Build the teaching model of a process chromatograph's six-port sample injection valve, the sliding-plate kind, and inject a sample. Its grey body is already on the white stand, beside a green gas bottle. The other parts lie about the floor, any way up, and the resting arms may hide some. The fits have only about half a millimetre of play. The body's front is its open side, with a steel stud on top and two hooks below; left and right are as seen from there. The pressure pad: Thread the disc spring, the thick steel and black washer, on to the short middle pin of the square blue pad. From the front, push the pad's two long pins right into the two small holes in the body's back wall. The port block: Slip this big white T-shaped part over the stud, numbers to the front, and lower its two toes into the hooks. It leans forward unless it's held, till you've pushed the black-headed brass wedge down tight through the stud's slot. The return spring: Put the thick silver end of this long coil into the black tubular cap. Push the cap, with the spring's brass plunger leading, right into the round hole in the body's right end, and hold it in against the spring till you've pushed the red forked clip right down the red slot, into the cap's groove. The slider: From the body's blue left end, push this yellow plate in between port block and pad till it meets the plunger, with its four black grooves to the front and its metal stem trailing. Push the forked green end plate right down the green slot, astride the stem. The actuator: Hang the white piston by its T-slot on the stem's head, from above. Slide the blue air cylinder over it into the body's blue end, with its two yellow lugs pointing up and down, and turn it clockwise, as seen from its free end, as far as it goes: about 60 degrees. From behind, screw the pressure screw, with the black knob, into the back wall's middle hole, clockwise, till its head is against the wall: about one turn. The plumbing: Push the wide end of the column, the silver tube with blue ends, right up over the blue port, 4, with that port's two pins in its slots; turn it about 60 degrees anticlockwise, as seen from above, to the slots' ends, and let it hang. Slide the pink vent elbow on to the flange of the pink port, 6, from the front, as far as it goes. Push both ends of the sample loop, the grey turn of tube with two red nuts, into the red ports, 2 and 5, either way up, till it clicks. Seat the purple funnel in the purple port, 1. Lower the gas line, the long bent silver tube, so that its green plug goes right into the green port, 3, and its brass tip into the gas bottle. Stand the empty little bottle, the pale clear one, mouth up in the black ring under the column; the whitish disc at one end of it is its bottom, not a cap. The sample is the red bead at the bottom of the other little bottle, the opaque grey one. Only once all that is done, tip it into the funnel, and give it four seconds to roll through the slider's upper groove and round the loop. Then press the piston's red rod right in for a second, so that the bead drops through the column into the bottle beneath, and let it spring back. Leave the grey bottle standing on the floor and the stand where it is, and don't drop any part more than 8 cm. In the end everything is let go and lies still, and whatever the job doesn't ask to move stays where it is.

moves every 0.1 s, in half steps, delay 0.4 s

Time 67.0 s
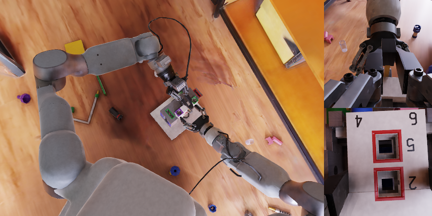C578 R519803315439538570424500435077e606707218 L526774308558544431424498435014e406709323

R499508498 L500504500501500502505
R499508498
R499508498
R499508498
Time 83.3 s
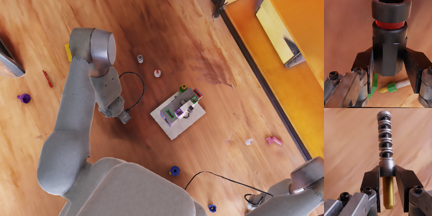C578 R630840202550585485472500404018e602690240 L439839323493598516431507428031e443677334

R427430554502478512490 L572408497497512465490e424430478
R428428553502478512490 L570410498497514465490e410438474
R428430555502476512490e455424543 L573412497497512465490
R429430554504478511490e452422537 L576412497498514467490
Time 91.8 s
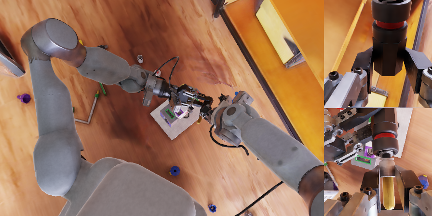C578 R531748296481595523575530441018e570605227 L541755309596513473476586455031e416671333

R498500501500500500514
R498500501500500500510
R500500500500500500508
hold
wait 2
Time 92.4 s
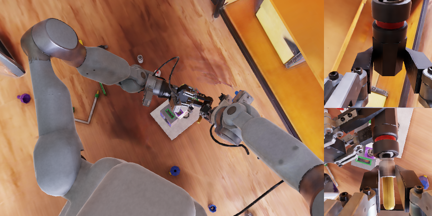C578 R531748297481595524575530441022e570605228 L541755309595513473476586455031e416671333

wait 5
R503486496
R505474493
R519460497498508508500
R530456500494516515500
R540474515492524518500 L508516514513506507490
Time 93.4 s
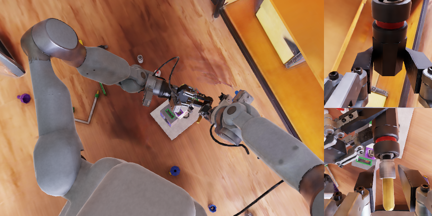C578 R531747297481595523575530441026e571605227 L541755309595513473476586455031e416671333

R538496520491528521500 L514532529526512515490
R539510517489530522500 L523536551532514517490
R538514516488530525500 L525536559533514514490
R535518518490528524500 L526542561533512514490
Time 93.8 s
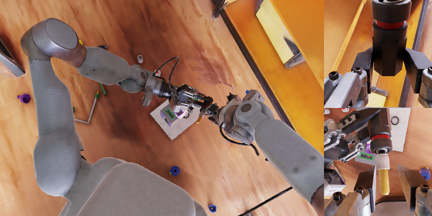C578 R534741295475595521568533435026e574604220 L541756309595514472474586457031e417671333

R534522516491526521500 L527544563530512513490e539500504
R521516509493518513500 L519528547521508509490e522506502
R519518510493518513500e545540494 L520528549518504508490
R518520513492520518500e554552491 L521542548522508511490
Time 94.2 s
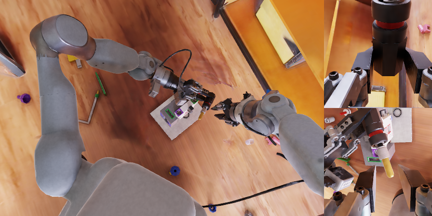C578 R541742298463591520547537420026e581610220 L545764316589531467461590479031e425667334

R518520513493518517500 L522538545521508509490
R515520515494516515500 L520540549521506509490
R515524515492520515500 L520546553522506511490
R517528514492520515500e539550497 L522546557522506511490
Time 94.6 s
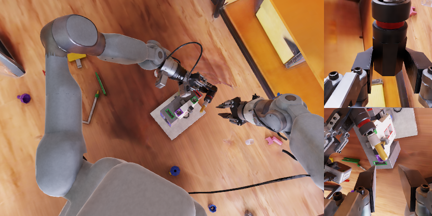C578 R546746300456587521530536412026e588616220 L549771325584544467453588496031e432667334

R515532515493518517500e541558496 L524542560522508511490
R512534523494520519500 L523542563522508511490e541526496
R511534521492518515500 L523538563521506509490e537528496
R513544527492522518500 L525536562524508510490
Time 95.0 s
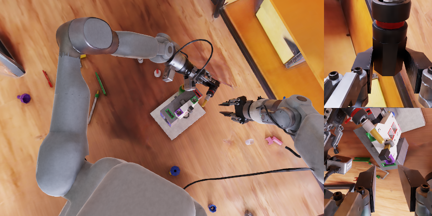C578 R548751303449583523514534407026e594624222 L554780334578554470446584512031e441669334

R514554534492524523500e534580516 L525538562530512513490
R511542521494516515500e531566499 L517522543520508507490
R508542523494516515500 L506524531518506508490e514514497
R504548537493520520500 L499534528525510512490e514514497
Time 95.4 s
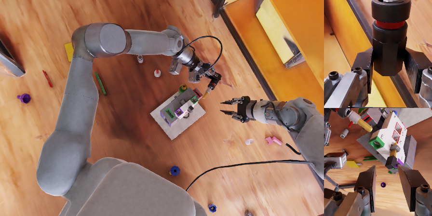C578 R551758307442577526496529404026e600635223 L557789345571565474441576528031e450673333

R508548523492516515500 L510522518517508507490
R506548524494516515500e514566508 L505522509520506507490
R505554534493522520500e515582510 L494534510526508511490
R506548524492518515500 L495526496518508508490e502506499
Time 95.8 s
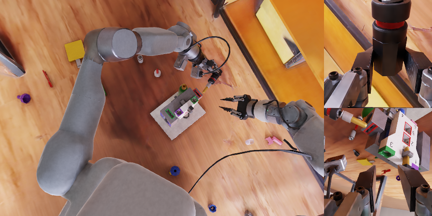C578 R552767312436571531479523405026e605648226 L559796352564575480438565545031e457675331

R506548524492518515500 L501510497506504503490e489512504
R502548533493522520500 L505498502
R501542518494514515500e504562500 L505498504
R500534516493514513500e505558493 L501498506
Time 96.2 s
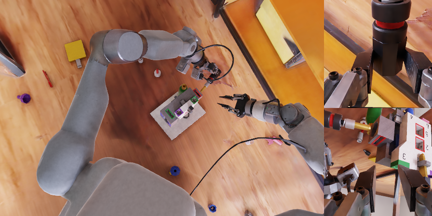C578 R553777317432564536464514408026e607661230 L559802354557581489437552558031e460676331

R503528526495518516500 L500498504
R502532520494516515500 L500498504e484510504
R502522512496510509500 L500498504e482514505
R500514512497508506500 L503498501
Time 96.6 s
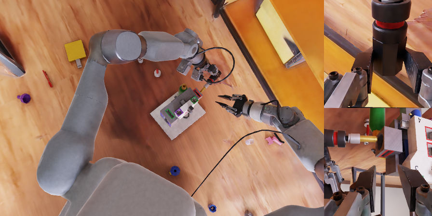C578 R553786321430558541452504412026e608672232 L559803354557582489437551559031e459677331

R499514514497510506500 L504498500
R498516513498508508500e501534490
R500514512498508508500e502534487
R504512511497508506500
